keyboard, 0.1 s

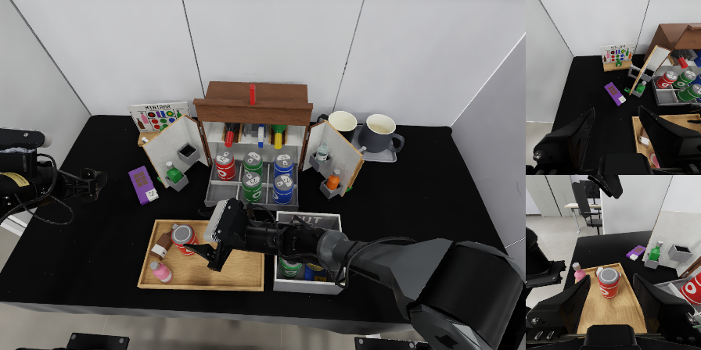R -134 522 226, -91 34 25, 26 -1 97, 70. L -341 413 282, 3 73 69, 100 0 -5, 71. Camera 638, 0 82 57, 100 0 0

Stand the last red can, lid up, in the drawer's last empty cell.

-
